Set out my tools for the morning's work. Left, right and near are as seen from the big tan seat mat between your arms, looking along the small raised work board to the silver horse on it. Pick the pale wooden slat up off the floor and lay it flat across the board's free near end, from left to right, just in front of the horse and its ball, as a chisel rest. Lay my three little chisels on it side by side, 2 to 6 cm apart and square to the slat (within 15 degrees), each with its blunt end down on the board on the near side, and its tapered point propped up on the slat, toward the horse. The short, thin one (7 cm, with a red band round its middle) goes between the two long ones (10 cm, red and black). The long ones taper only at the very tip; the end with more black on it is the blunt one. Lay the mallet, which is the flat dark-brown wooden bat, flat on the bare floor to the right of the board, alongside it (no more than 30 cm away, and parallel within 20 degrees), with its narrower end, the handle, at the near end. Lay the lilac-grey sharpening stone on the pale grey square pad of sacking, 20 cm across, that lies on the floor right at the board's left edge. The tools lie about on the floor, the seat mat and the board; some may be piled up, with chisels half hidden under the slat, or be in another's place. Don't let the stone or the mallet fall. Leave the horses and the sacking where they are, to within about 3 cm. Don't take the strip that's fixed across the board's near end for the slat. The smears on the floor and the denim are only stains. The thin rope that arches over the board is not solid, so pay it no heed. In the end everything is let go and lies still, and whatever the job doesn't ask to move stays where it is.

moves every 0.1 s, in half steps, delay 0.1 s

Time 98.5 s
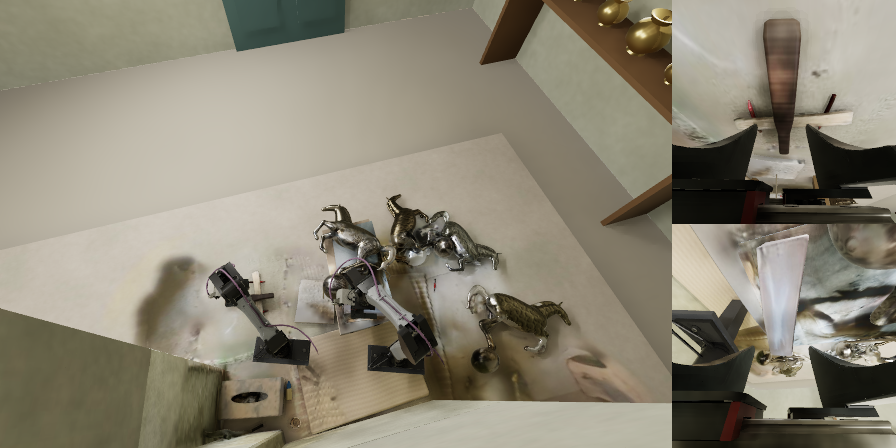C562 R530838333499600498503502600087 L384902359485599496491502600078

L496500500
hold
hold
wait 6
R498522500 L504520498
R496540500500498500500 L506536498
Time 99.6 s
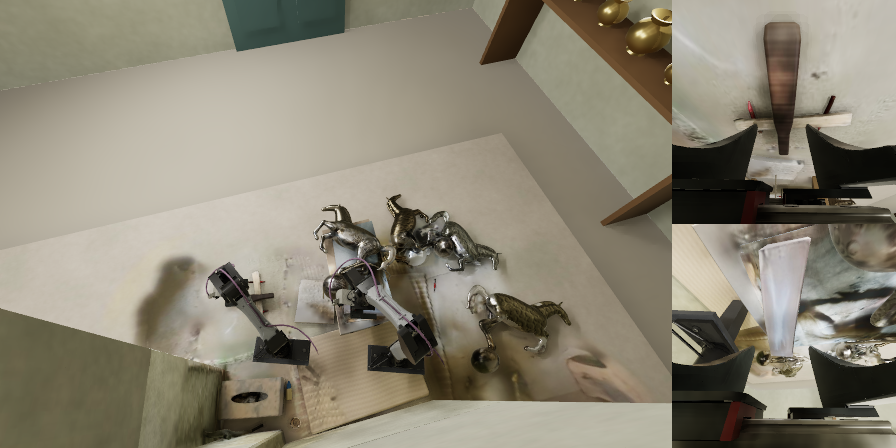C562 R530840334498600499503502600087 L383903360485599496491502600078

R498536494 L508536499
R500530494 L506532498500498498500
R500526498 L502524506
R500528498 L499524508
R502520496 L502518506
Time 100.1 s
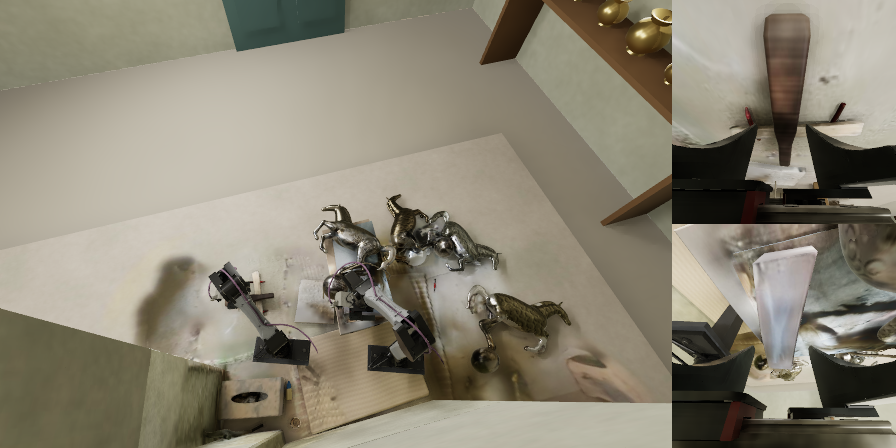C562 R529847333499600498502502600087 L384910359485599495489503599078

R502516498 L502514504
R500514500 L502512506
R502516500 L499514508
R502516498 L502516506
R502516498 L502516506
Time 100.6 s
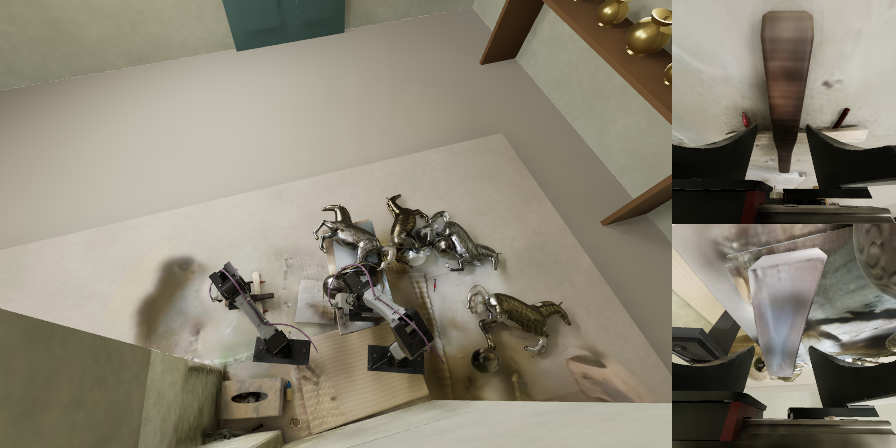C562 R529851333499600498502502600087 L384913359486599495489503599078

R502510500 L502512504
R502504500 L502506506
L502500506
L502500506
L502500506
R500500500502500500460 L502500506502502500460
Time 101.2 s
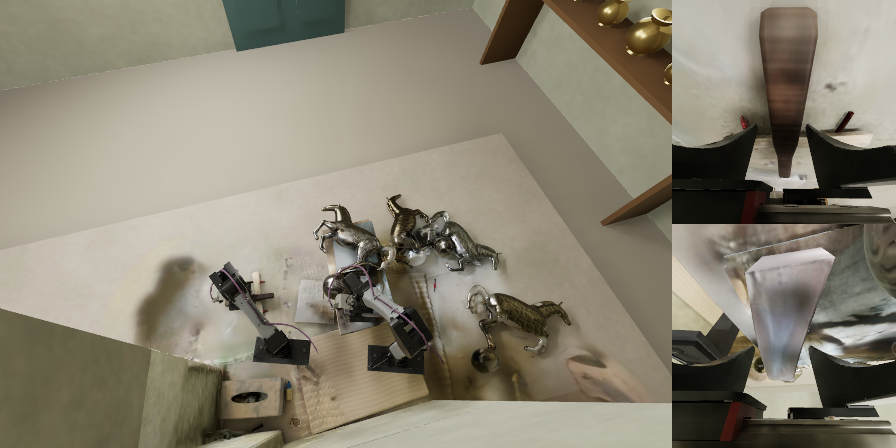C562 R529852333499600497502503600087 L384915358486599495489503599078

R500500500502500500460 L502500506502502500460
R500500500500500500460 L502500506502502500460
R500498498500500500460 L504500502502502500460
R500498498500500500460 L504500502502502500460
R500498498500500500460 L504500502502502500460
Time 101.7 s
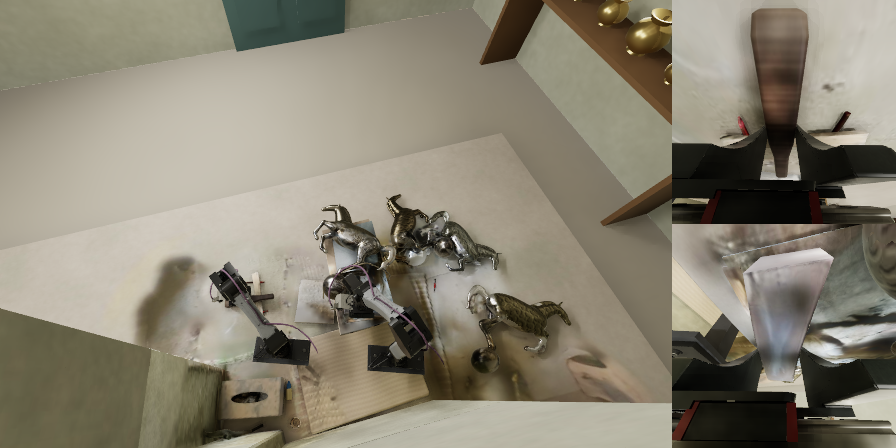C562 R529852333499600498502502600055 L384915359485599496489503599042

L504500502
L504500502
L504500502
L504500502
L504500502
L504500502
L504500500
L504500500
L504500500
L504500500
R500466500500496502490 L504466500
R498432500500494502490 L504434500
R480390498502494502490 L502394500500510500490
R450354518515496509490 L489358513504518502490
R438378545527498516490 L476380528512516507490
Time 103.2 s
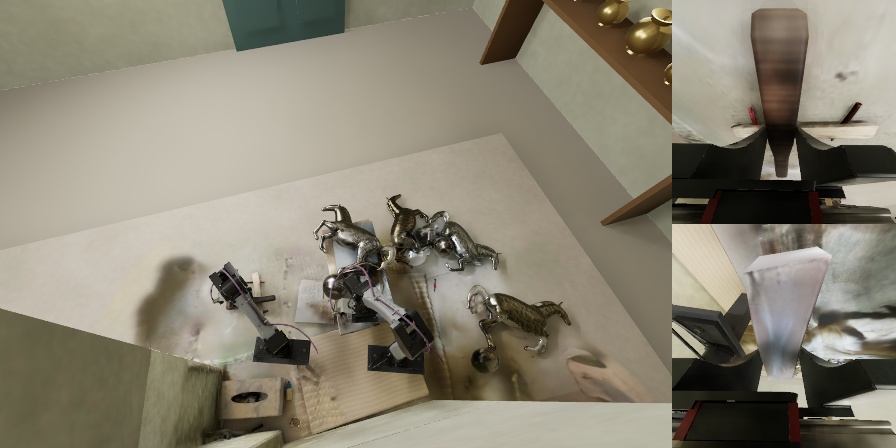C562 R531843326506599487497513599053 L387906355490599491491508599042

R429378535527506518490 L472388530514530507490
R433376511517510509490 L487396511506542500490
R422388502514512505490 L492398503504546496490
R405416513517512509490 L483398513510546501490
R403442513514514507490 L476400520512544503490
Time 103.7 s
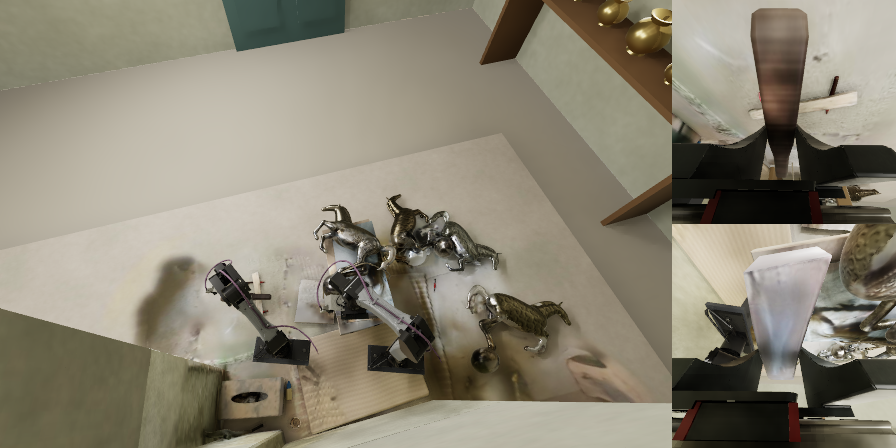C562 R516824326500600494494506600053 L385890357489599496511506599042

R439456509510514503490 L480420521512532503490
R441480514510512505490 L478420522512532505490
R433500517512510507490 L476414524514532505490
R419514516512506507490 L474402524514536505490
R428506521514506507490 L470410530515530507490
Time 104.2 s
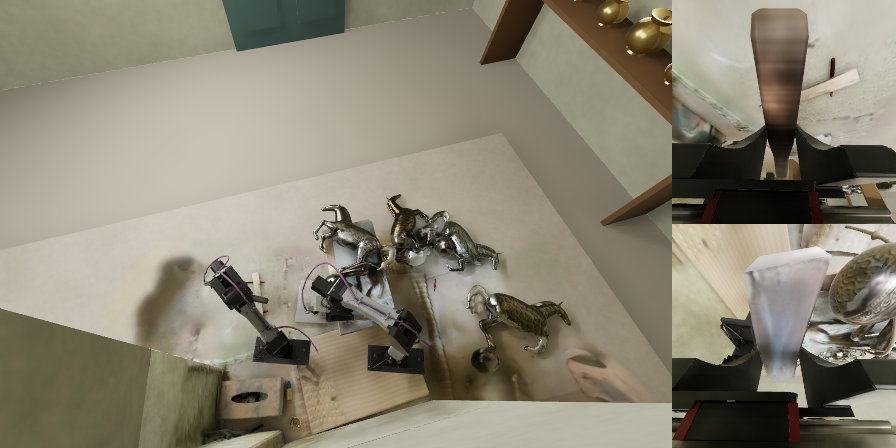C562 R504827323503600492496508600053 L385882355491600497531506595042

R430506523513506509490 L470408530515532507490
R426510524513506511490 L476408524514534505490
R416522524513504511490 L478402520514536505490
R428512523511504509490 L476410526515530507490
R428510523511504509490 L474408526517532507490
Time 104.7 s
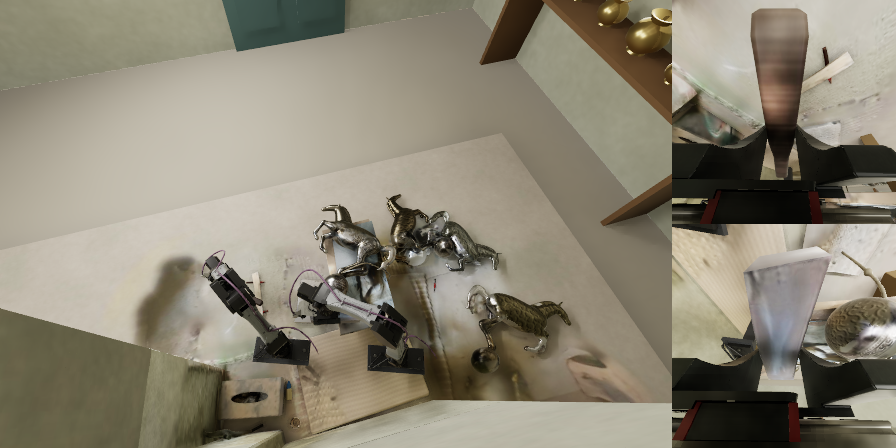C562 R493837322503600493494507600053 L383872356491600500547505588042

R422512524513504511490 L476406522515534507490
R410520525513502511490 L478400520515536507490
R424512524511504511490 L476408524517530507490
R428514529511502509490 L476406524517530509490
R423518534511500511490 L480404521515532507490
